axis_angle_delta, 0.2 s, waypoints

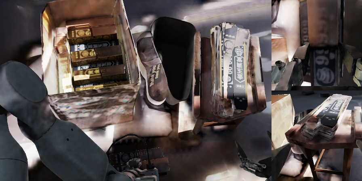R 297 -335 382, 93 24 -26, 25 -97 -2, 101. L 247 -11 190, 34 -24 -91, -94 -8 -33, 45. Camera 99 15 1215, 40 -2 -92, -5 -100 0

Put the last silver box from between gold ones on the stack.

left position: 0.0 0.3 -4.4; rotation: 0.86 0.28 0.44 0.6; gripper: 4.1
